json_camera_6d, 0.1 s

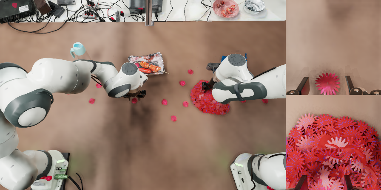R 397 -21 1081, 3 36 93, 99 8 -6, 54. L -52 21 1116, 2 39 92, 100 -1 -2, 54. Camera 1070, -2 -36 -93
{"right": {"position": [0.397, -0.021, 1.081], "rotation": [0.099, -0.928, 0.358, 0.995, 0.084, -0.060], "gripper": 0.054}, "left": {"position": [-0.052, 0.021, 1.116], "rotation": [0.001, -0.920, 0.391, 1.000, -0.007, -0.019], "gripper": 0.054}}

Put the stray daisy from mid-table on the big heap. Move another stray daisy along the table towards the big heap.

{"right": {"position": [0.358, -0.026, 1.060], "rotation": [0.091, -0.929, 0.358, 0.996, 0.075, -0.056], "gripper": 0.056}, "left": {"position": [-0.090, 0.009, 1.097], "rotation": [0.000, -0.919, 0.395, 1.000, -0.007, -0.017], "gripper": 0.056}}
